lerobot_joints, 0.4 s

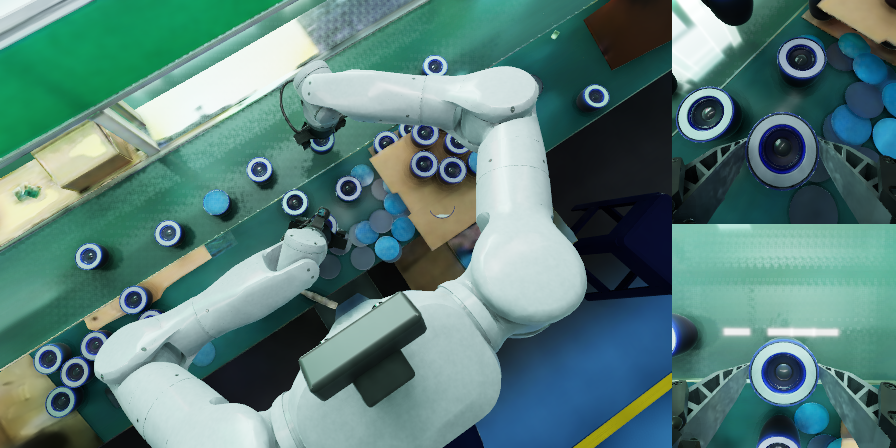R joints -22 -48 1 -83 143 42 -63, 460 -178 69, 9 0 -100, -1 -100 0, 71. L joints 41 -58 5 -119 -96 41 57, 257 -55 52, 27 -32 -91, -78 -63 0, 71. Camera 123 -13 908, 14 -9 -99, -55 -84 -1
{"right_j1.pos": -22.3, "right_j2.pos": -48.3, "right_j3.pos": 0.9, "right_j4.pos": -82.9, "right_j5.pos": 142.6, "right_j6.pos": 42.4, "right_j7.pos": -63.1, "right_grip.pos": 86, "left_j1.pos": 40.8, "left_j2.pos": -57.6, "left_j3.pos": 5.5, "left_j4.pos": -119.1, "left_j5.pos": -96.0, "left_j6.pos": 40.9, "left_j7.pos": 56.9, "left_grip.pos": 86}

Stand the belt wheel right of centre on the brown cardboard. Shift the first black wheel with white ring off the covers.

{"right_j1.pos": -22.4, "right_j2.pos": -38.6, "right_j3.pos": 0.9, "right_j4.pos": -94.0, "right_j5.pos": 143.3, "right_j6.pos": 41.1, "right_j7.pos": -64.0, "right_grip.pos": 71, "left_j1.pos": 40.1, "left_j2.pos": -54.5, "left_j3.pos": 5.7, "left_j4.pos": -120.2, "left_j5.pos": -94.4, "left_j6.pos": 41.1, "left_j7.pos": 54.1, "left_grip.pos": 71}
